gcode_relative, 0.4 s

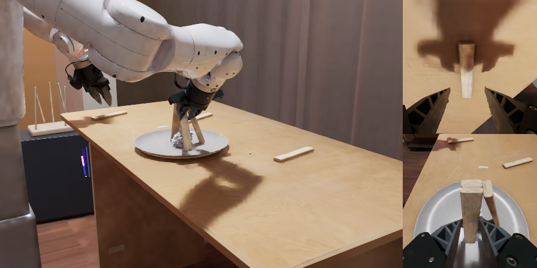R 442 -53 91, 0 69 -73, 100 0 1, 24. L 372 416 57, 40 13 -91, -31 95 0, 50. Camera -84 -1067 370, 47 84 -27, 87 -49 -1

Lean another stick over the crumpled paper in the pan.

T1 G91 G1 X0.0 Y0.0 Z0.0 A0.0 B0.0 C0.0 S0.0
T2 G91 G1 X6.0 Y2.4 Z-29.6 A0.0 B-0.1 C0.0 S50.9
